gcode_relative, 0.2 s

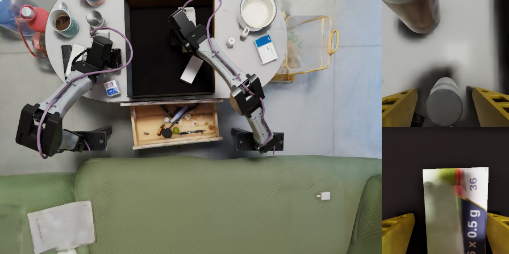R 436 -54 31, 33 4 -94, 13 -99 0, 83. L 359 261 31, 48 2 -88, 1 -100 -1, 65. Camera 151 2 1101, -8 -7 -99, 1 -100 7

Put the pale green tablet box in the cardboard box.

T1 G91 G1 X0.3 Y0.2 Z0.3 A0.0 B0.0 C0.0 S84.0
T2 G91 G1 X1.6 Y0.4 Z-3.3 A0.0 B0.0 C0.0 S64.1
